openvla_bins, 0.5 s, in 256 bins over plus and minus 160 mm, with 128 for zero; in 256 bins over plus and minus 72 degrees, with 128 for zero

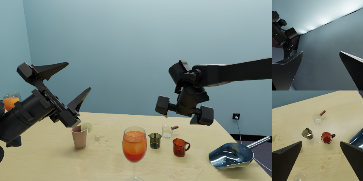R 163 109 560, 2 59 81, 95 23 -19, 86. L -156 -33 379, 71 -64 29, -68 -73 5, 86. Camera 413, 0 -98 -20

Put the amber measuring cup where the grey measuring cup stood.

135 194 165 108 159 127 254 128 128 128 128 128 128 255
